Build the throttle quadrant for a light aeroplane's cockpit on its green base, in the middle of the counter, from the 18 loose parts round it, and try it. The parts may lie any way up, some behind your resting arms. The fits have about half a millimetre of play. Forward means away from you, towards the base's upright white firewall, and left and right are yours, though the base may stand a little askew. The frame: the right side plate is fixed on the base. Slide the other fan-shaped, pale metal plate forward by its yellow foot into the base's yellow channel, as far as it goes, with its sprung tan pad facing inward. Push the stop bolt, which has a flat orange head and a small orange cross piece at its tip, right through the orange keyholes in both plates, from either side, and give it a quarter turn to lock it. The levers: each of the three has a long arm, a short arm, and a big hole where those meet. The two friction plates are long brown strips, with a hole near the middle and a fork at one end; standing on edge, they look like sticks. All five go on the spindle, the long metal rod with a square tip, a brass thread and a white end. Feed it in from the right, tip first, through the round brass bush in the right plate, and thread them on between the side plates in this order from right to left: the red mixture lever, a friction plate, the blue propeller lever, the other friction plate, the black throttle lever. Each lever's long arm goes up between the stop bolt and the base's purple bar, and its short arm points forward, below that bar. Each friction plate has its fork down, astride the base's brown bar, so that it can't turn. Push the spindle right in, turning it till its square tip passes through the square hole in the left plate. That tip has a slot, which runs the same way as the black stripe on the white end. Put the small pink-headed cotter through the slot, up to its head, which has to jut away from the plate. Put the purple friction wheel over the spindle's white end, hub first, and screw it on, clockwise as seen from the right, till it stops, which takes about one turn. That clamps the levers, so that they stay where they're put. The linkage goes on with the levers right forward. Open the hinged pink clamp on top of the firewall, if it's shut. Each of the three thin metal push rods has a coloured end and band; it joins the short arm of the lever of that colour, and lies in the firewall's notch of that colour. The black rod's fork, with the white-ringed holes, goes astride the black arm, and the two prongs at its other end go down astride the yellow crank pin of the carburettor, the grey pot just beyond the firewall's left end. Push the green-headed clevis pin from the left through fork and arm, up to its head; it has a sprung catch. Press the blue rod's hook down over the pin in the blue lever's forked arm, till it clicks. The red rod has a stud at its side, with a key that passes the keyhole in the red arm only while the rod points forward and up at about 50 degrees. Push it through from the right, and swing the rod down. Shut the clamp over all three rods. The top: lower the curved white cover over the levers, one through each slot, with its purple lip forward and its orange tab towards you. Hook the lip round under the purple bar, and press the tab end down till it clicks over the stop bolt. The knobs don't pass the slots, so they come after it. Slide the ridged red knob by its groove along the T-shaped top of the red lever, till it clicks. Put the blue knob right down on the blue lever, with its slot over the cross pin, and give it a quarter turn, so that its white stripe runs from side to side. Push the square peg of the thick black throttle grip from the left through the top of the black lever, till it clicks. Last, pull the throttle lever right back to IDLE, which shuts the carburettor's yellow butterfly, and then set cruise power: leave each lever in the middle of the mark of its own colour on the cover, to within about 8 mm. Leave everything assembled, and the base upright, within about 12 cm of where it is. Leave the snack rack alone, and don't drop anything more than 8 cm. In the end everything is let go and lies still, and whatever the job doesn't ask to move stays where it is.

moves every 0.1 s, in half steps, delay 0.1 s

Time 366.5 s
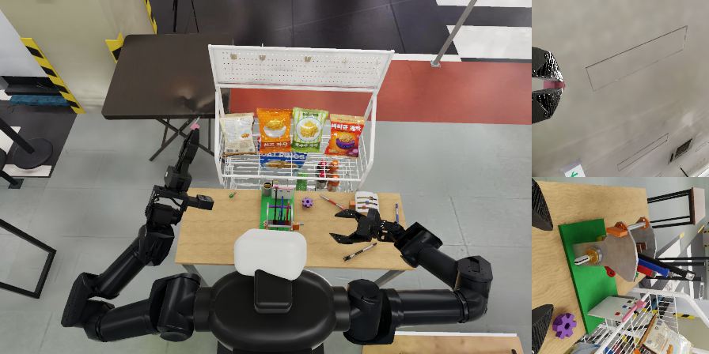C560 R561800375417546532536499593080e632715293 L449668392538440570458556571011e376741283

L503494495e500498502
L504498497
L504498497
hold
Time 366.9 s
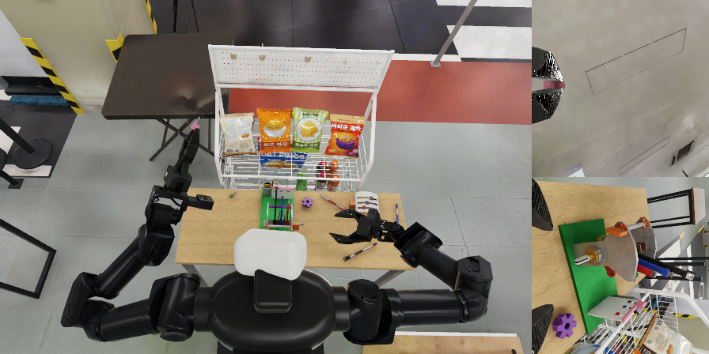C560 R561800375417546532536499593080e632715293 L449667391539439569457554572011e375740284

hold
L506502501500502502490e498496500
L517508503500502510490e492484503
L530520509499504518490e487470505
L545532512499506529490e481454508
L556546516499506537490e478440512
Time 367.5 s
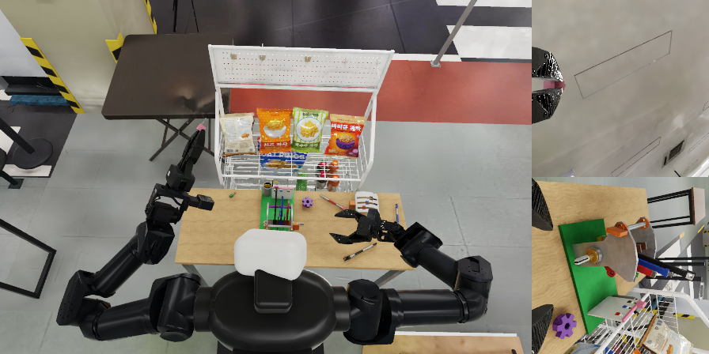C560 R561800375417546532536499593080e632715293 L454670392546443568454550573011e373736285

L564558517498508545490e477426517
L572574517497512551490e480414522
L572586517496514556490e485404529
L572602515495518560490e492396534
